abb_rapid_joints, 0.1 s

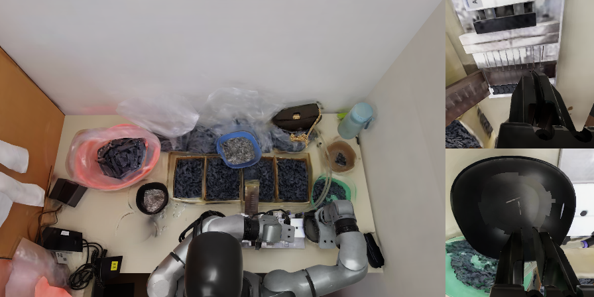R joints -62 -86 62 14 -80 -69 2, 216 -314 49, 1 1 -100, 1 100 1, 10. L joints -113 -21 -86 40 -70 79 -24, 173 -130 54, -1 0 -100, -99 13 1, 1. Camera 26 -4 1120, 39 1 -92, 3 -100 0
T_ROB_R: MoveAbsJ [-62.4,-85.8,62.1,14.3,-80.0,-69.4,2.0], vmax, fine, tool0;
T_ROB_R: g_MoveTo 10.0;
T_ROB_L: MoveAbsJ [-113.0,-21.3,-86.3,40.2,-70.5,79.2,-24.2], vmax, fine, tool0;
T_ROB_L: g_MoveTo 0.8;

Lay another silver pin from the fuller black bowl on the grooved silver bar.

T_ROB_R: MoveAbsJ [-62.0,-85.2,63.2,14.3,-85.1,-68.5,-2.1], vmax, fine, tool0;
T_ROB_R: g_MoveTo 10.8;
T_ROB_L: MoveAbsJ [-112.6,-23.7,-86.8,44.6,-70.3,79.5,-24.6], vmax, fine, tool0;
T_ROB_L: g_MoveTo 0.0;
